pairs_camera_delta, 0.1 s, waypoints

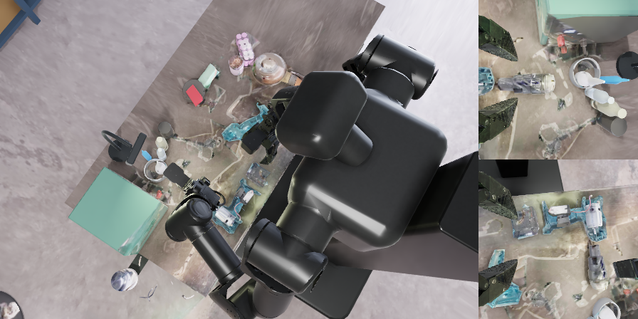R 50 -14 1401, -26 47 84, -72 -68 16, 66. L -160 110 1377, -24 3 97, 63 -76 18, 61. Camera 1487, 0 -23 -97

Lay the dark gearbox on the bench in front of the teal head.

R: position x=+0 y=+0 z=+0 rotation rx=+0.0 ry=-0.2 rz=-0.1 grip=+1 | L: position x=+7 y=+13 z=-29 rotation rx=+0.2 ry=-0.4 rz=-0.7 grip=+1
